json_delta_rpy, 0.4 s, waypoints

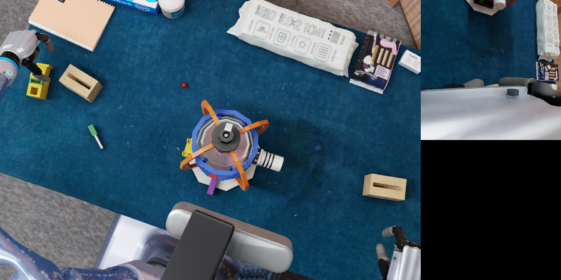R 307 -386 284, 39 51 -76, 88 2 47, 19, tips -23 86 131, -28 124 131, -29 84 76, -47 87 73, -63 88 64. L 453 526 124, 0 -59 -81, 93 30 -22, 73, tips 33 63 138, 38 153 134, 36 85 76, 53 87 71, 71 91 66. Camera 214 -22 1363, 16 6 -99, 35 -94 0

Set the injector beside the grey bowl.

{"right": {"position": {"x": -0.1, "y": 0.4, "z": 0.1}, "rotation": {"roll": 0.0, "pitch": 0.0, "yaw": -0.1}, "grip": 0.26, "thumb": {"thumb_x": 0.0, "thumb_y": 0.6, "thumb_z": -0.2}, "index": {"index_x": 0.1, "index_y": -0.5, "index_z": -0.2}}, "left": {"position": {"x": -60.5, "y": 55.7, "z": -41.3}, "rotation": {"roll": 9.6, "pitch": -16.1, "yaw": -9.0}, "grip": 0.82, "thumb": {"thumb_x": 0.0, "thumb_y": 0.4, "thumb_z": 0.0}, "index": {"index_x": 0.0, "index_y": -0.4, "index_z": 0.0}}}
